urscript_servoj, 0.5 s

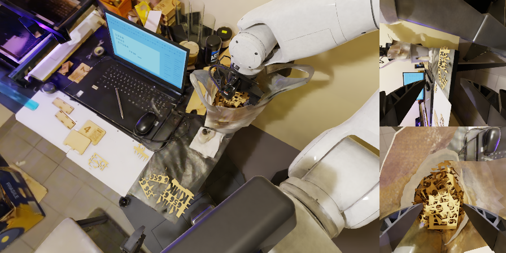R joints -108 52 84 -128 44 10 41, 285 -295 234, 0 0 -100, 97 26 0, 88. L joints 70 1 14 -110 64 -1 45, 114 198 76, 34 -83 -45, -26 38 -89, 88. Camera 113 7 848, 26 -19 -95, -59 -81 0
servoj([-1.8800, 0.9085, 1.4688, -2.2373, 0.7622, 0.1695, 0.7234]) # right
rq_move(4) # right
servoj([1.2288, 0.0130, 0.2457, -1.9125, 1.1114, -0.0189, 0.7779]) # left
rq_move(6) # left

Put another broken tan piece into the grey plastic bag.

rq_move(1) # right
servoj([1.2478, -0.0113, 0.2637, -1.8839, 1.1621, 0.0364, 0.8091]) # left
